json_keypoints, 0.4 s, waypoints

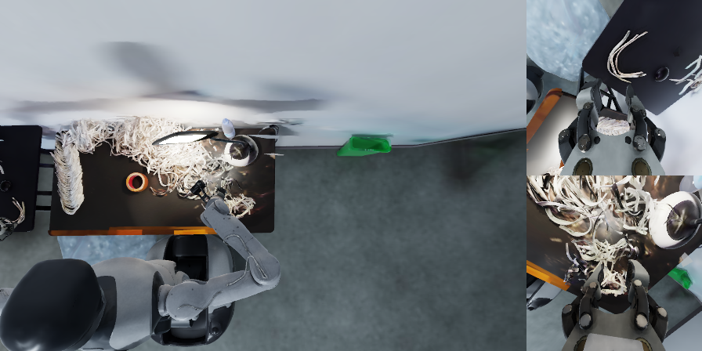R 384 -287 150, 41 12 -91, 68 -70 22, 40. L 245 772 104, 14 29 -95, 67 67 31, 39. Camera 320 -509 1501, 10 0 -99, -2 -100 0
{"right": {"points": [335.5, -301.1, 258.3, 363.9, -265.9, 143.2, 404.8, -308.2, 156.1]}, "left": {"points": [228.6, 736.5, 217.6, 265.2, 791.4, 113.1, 225.4, 751.8, 95.1]}}

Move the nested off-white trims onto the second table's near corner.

{"right": {"points": [335.4, -301.1, 258.1, 363.7, -266.0, 142.9, 404.7, -308.2, 155.9]}, "left": {"points": [226.7, 735.4, 227.6, 263.6, 790.8, 123.4, 223.0, 750.9, 104.9]}}
